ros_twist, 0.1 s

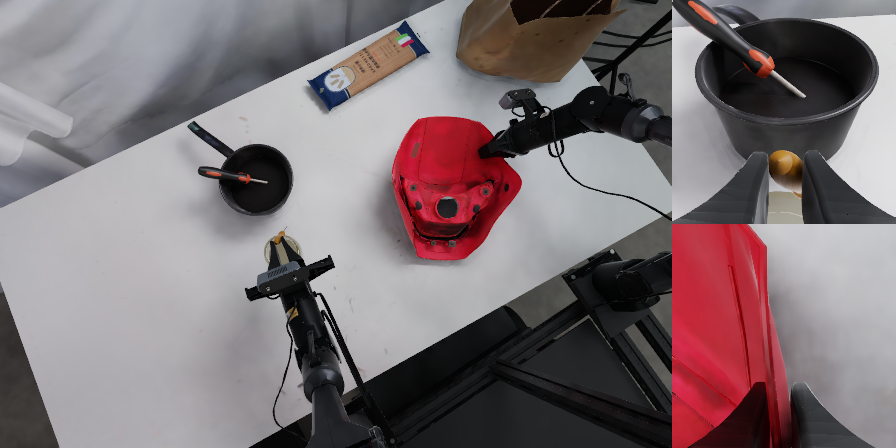R 356 -222 70, 25 46 -85, -8 -87 -49, 7. L 378 256 130, 92 -11 -38, -13 -99 -2, 14. Camera 233 214 896, 17 -9 -98, -49 -87 0

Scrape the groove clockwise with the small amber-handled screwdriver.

right_twist: {linear: {x: 0.000, y: 0.000, z: 0.000}, angular: {x: 0.00, y: 0.00, z: 0.00}}
right_gripper: {position: 0.000}
left_twist: {linear: {x: -0.004, y: -0.002, z: -0.017}, angular: {x: 0.01, y: 0.08, z: 0.00}}
left_gripper: {position: 0.000}
